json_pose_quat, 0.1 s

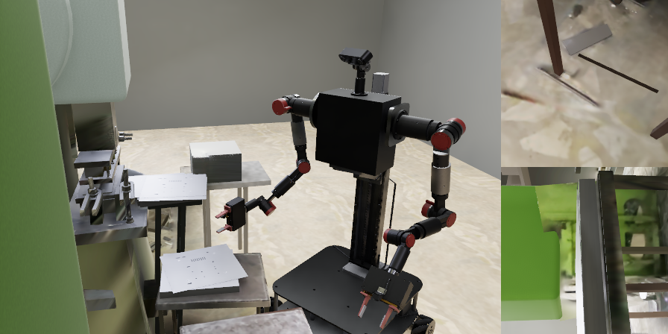R 437 -444 37, 100 3 -7, -7 -2 -100, 70. L 543 389 29, 73 0 -68, -1 -100 -1, 70. Base. Head -20 40. Camera 1667 900 979, -69 -64 -34, -68 73 0
{"right": {"position": [0.437, -0.444, 0.037], "rotation": [0.484, -0.530, 0.506, -0.479], "gripper": 0.070}, "left": {"position": [0.543, 0.389, 0.029], "rotation": [0.000, -0.917, 0.007, -0.399], "gripper": 0.070}, "base": [0.000, 0.000, 0.000], "head": [-0.350, 0.699]}

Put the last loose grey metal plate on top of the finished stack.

{"right": {"position": [0.477, -0.373, 0.028], "rotation": [0.518, -0.545, 0.475, -0.457]}, "head": [-0.347, 0.698]}
